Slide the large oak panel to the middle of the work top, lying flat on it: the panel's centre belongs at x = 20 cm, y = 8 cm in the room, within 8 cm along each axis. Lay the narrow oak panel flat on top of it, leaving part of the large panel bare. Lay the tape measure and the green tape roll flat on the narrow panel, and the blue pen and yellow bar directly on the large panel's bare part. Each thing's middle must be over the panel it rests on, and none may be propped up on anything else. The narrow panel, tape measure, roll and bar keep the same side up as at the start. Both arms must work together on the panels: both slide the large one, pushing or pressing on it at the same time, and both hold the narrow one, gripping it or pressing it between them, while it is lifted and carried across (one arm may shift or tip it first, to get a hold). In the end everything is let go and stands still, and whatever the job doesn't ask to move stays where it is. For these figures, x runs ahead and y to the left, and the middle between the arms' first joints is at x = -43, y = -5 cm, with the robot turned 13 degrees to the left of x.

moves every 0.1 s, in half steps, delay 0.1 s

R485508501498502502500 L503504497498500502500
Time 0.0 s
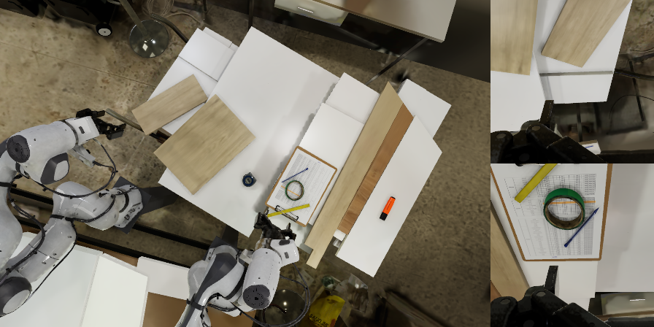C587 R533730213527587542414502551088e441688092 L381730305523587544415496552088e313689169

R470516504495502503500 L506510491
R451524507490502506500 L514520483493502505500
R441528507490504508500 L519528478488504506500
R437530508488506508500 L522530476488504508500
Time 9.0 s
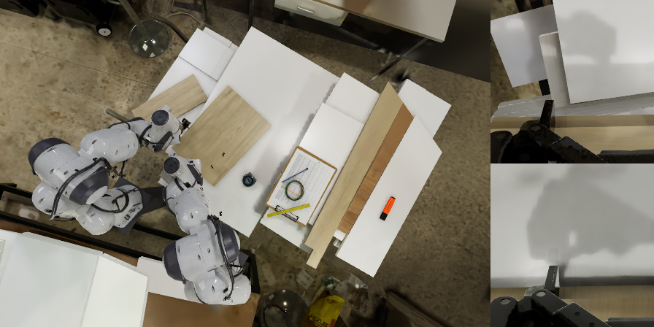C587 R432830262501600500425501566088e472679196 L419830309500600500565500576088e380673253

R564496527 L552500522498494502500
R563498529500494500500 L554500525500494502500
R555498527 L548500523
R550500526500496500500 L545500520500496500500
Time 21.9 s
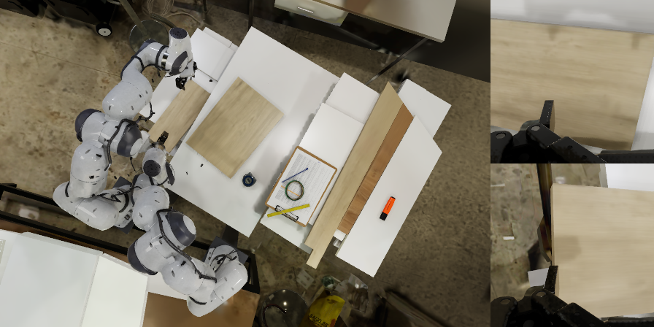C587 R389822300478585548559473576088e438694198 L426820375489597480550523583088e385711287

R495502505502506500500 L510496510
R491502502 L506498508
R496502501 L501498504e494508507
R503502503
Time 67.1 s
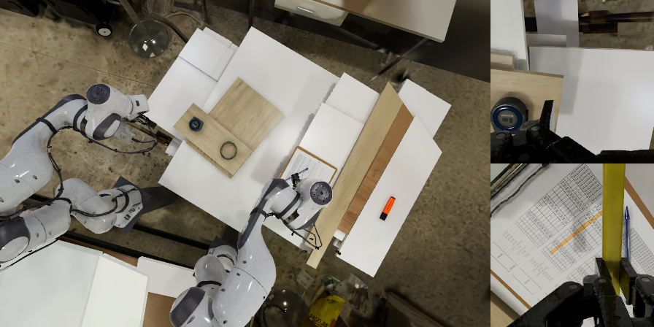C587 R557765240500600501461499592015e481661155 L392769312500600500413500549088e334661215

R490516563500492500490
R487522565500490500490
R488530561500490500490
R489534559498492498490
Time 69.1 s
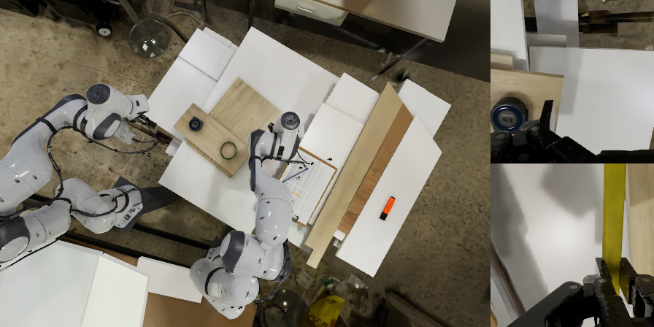C587 R540797300499600500431499572015e511686192 L392769312500600500413500549088e334661215

R491534559500492498490
R491534557500492498490
R489536559500490500490
R491536559500490500490
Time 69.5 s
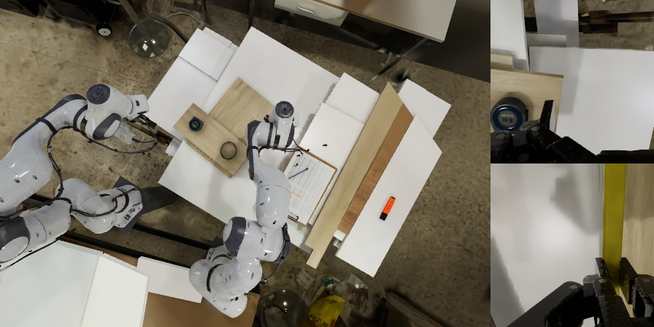C587 R538803310500600500427500568015e512695200 L392769312500600500413500549088e334661215

R493538558500492500490
R489538559500492500490
R491546547
R497552538
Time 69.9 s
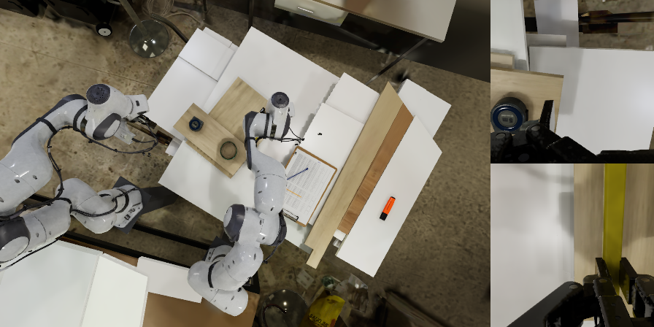C587 R534812322499600500422499562015e511709210 L392769312500600500413500549088e334661215

R501548521
R504536509
R506520501
R504514501
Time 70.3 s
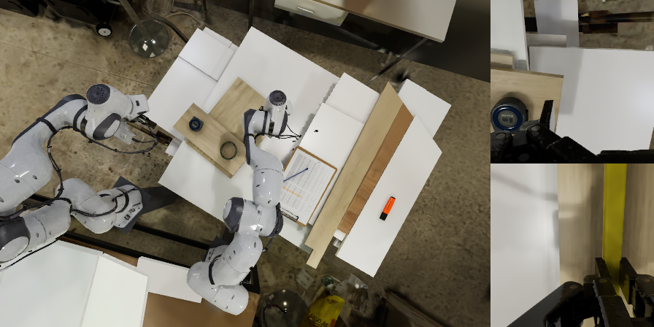C587 R533820326499600500422499562015e510717214 L392769312500600500413500549088e334661215

R502510502500500500523
R503506503500500498523
R503500503500500498523
R504502501500502500520
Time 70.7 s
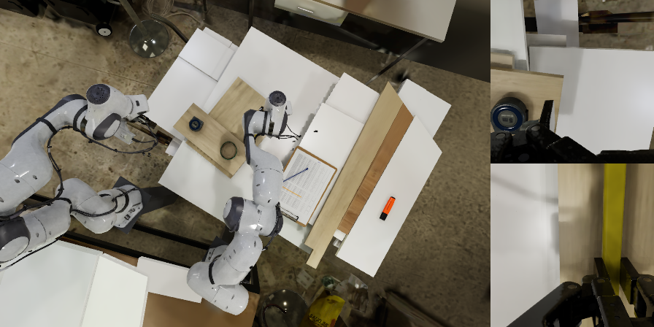C587 R534822326499600500421500562022e510718214 L392769312500600500413500549088e334661215

R504490501500502500511
R504482501
R500458500
R498442498
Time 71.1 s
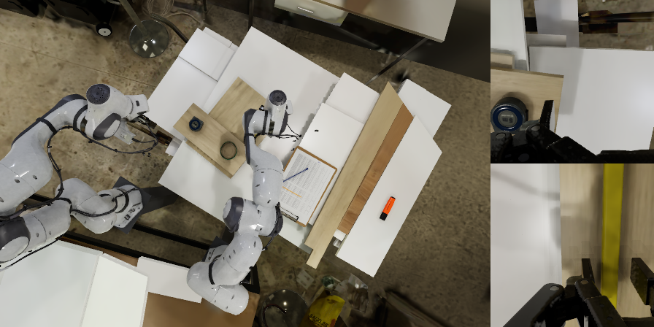C587 R534819326500600500422500562038e510717214 L392769312500600500413500549088e334661215

R498448498
R498468498
R500494500
hold
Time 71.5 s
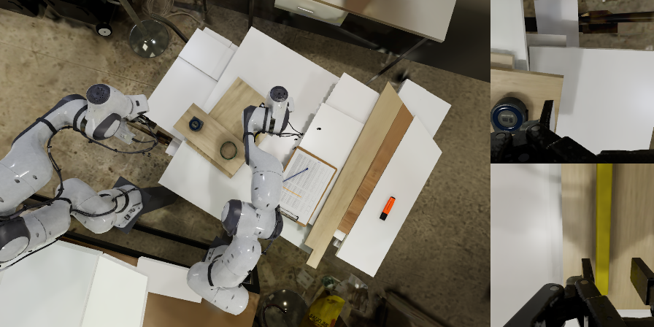C587 R534810326500600500422500562038e509712213 L392769312500600500413500549088e334661215

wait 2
R505492487500502500500
R509482471500504500500
R520460441502510500500
R524446419502514500500
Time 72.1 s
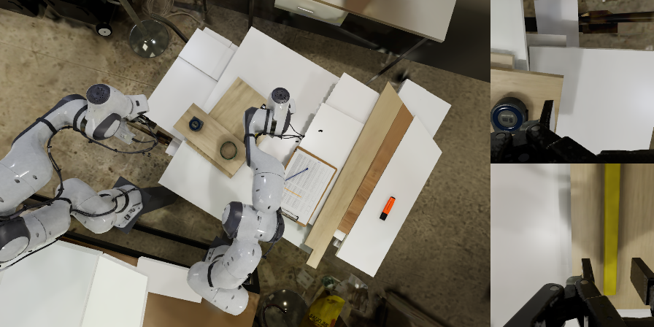C587 R536807322500600499423500564038e510708210 L392769312500600500413500549088e334661215

R530440404500514500500
R528442406500514500500
R525444409502516500500
R527442408502516500500
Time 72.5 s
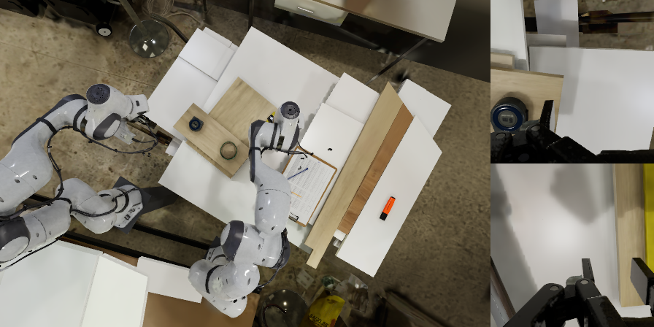C587 R542795304500600499431500572038e510689196 L392769312500600500413500549088e334661215

R526444412500514500500
R522448419500512500500
R520462431500510500500
R518470437502508500500
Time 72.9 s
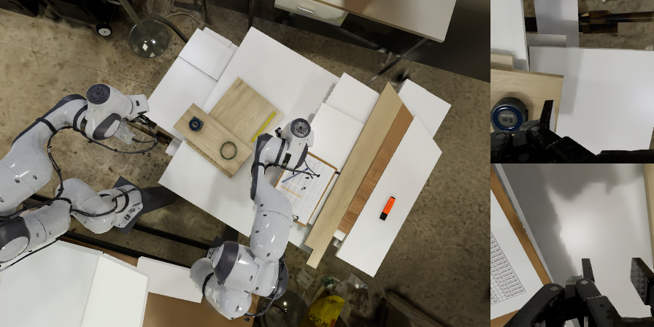C587 R548783287500600499438500579038e506676183 L392769312500600500413500549088e334661215

R520478441502508500500
R520480439502510500500
R520482437500510500495
R520486437500508500495
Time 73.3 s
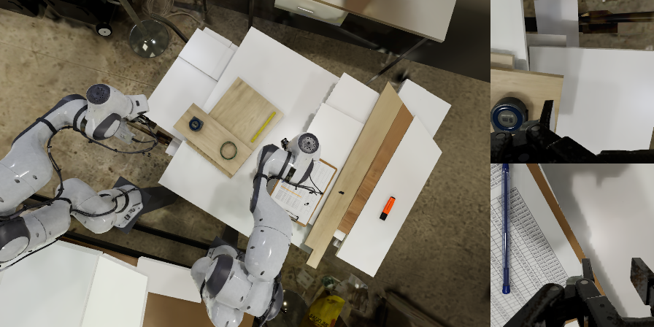C587 R552778274499600500444500583037e501670174 L392769312500600500413500549088e334661215

R521492435500508500500
R520496439502508500500
R511498461
R509500471500504498500
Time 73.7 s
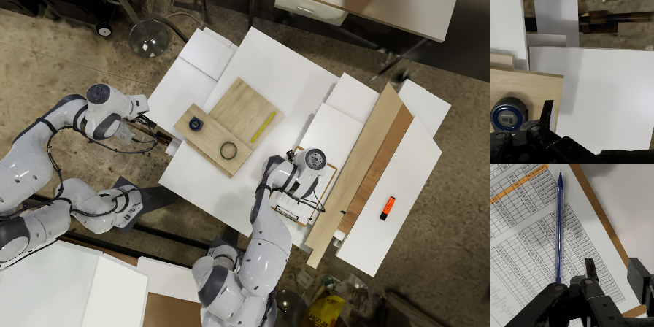C587 R557776262499600500448500586032e497666168 L392769312500600500413500549088e334661215

R511502472500506500500
R514502466
R511500472502504500500
R504500484
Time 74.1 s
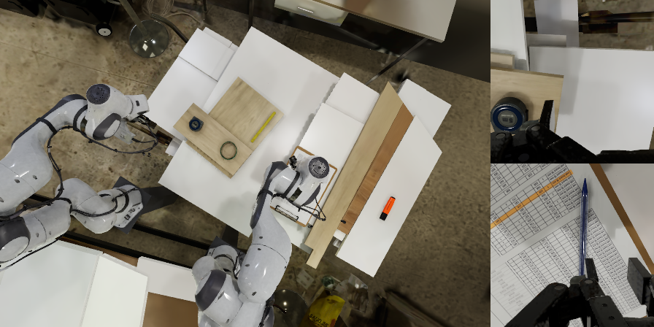C587 R559776256499600500451500587032e495665165 L392769312500600500413500549088e334661215

R503500486
R505500487500502498500
R505500485
R505500485
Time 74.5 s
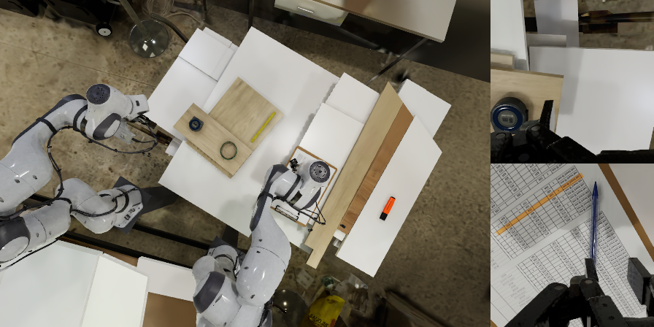C587 R559776253499600500452499588032e494664164 L392769312500600500413500549088e334661215

R505500485500502500500
R507500487
R503500495
hold
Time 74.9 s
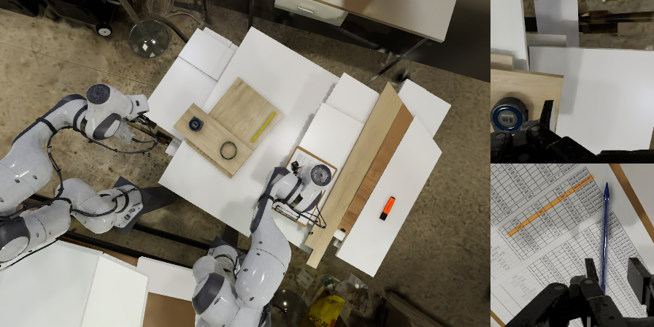C587 R560776251499600500453500588032e494664163 L392769312500600500413500549088e334661215

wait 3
R502512500
R503524503
R506544508500502498500
R510556510
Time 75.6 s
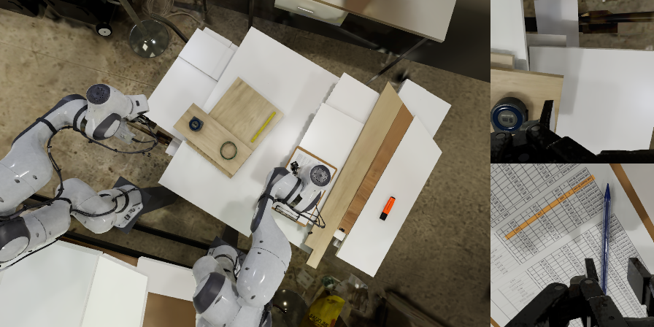C587 R560779251499600500453499588032e495664164 L392769312500600500413500549088e334661215

R506552508
R505540503
R504522499
R502514500
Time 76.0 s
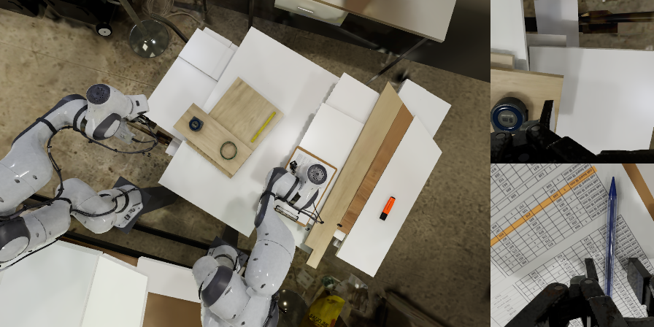C587 R561789252499600500454499589032e499666167 L392769312500600500413500549088e334661215

R502506500500502500468
R502502500500502500468
R504500501500500500471
R502500500500500500481
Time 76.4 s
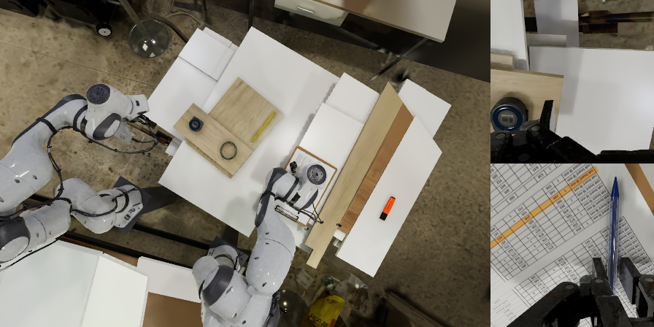C587 R561790252500600500455499589014e499667167 L392769312500600500413500549088e334661215

R502500500500500500491
R500502500500500500493
R500490500500500500493
R500480500500500500493
R500454500
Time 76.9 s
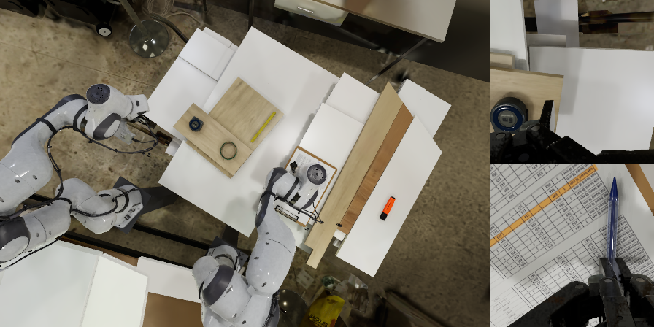C587 R562789252500600501454499589008e499666167 L392769312500600500413500549088e334661215

R498438498
R498446498
R498466498
R500492500
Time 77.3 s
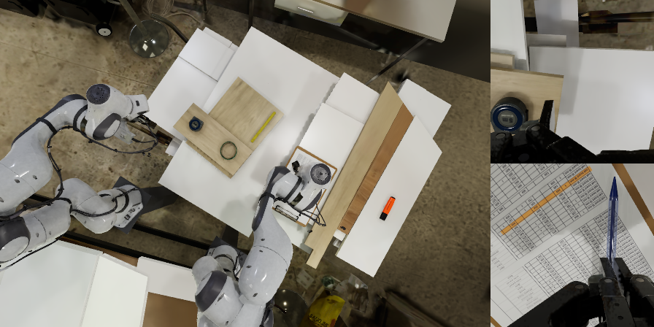C587 R562779252500600500455500589008e495665164 L392769312500600500413500549088e334661215

hold
hold
hold
R491490510500498500493
R485482521500496500493
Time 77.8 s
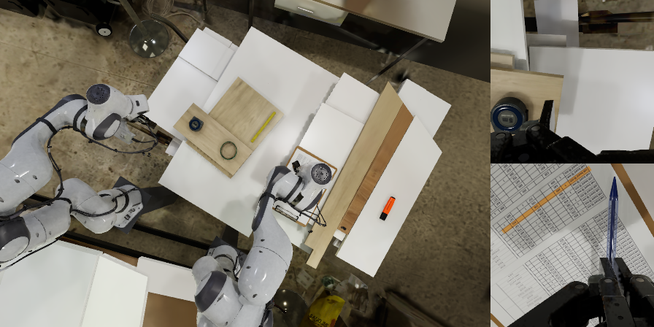C587 R561778252500600500454499589008e495665165 L392769312500600500413500549088e334661215

R472486543498494500493
R468496552498492500493
R466514560500490500493
R469518556500492500493
